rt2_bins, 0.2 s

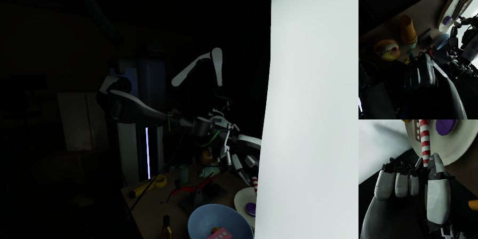R 564 113 89, 4 33 -94, -72 -65 -25, 14, tips 49 88 59, 51 48 64, 27 74 -2, 39 71 -18, 48 69 -36. L 297 175 89, -23 -47 -85, 72 -67 17, 78, tips 29 -132 64, 35 -24 75, 25 -74 9, 40 -72 -4, 57 -69 -15. Camera 821 -345 411, -81 53 -25, 55 84 0

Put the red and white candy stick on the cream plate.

0 133 131 120 124 125 130 255 128 128 128 128 128 128 128 128 128 128 128 128 128 128 128 128 128 128 128 128 128 43 128 128 128 128 128 128 128 128 128 128 128 128 128 128 128
